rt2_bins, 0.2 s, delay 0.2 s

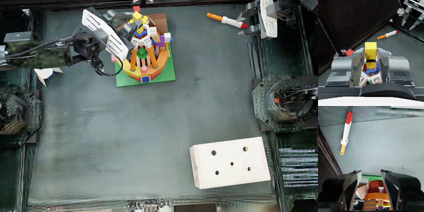R 245 -324 131, 8 47 -88, -99 -3 -11, 37. L 180 16 302, 60 -63 -49, -73 -69 -1, 19. Camera -191 -26 901, 23 -2 -97, -5 -100 0

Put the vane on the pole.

0 139 120 121 129 132 111 106 128 128 128 128 128 128 255
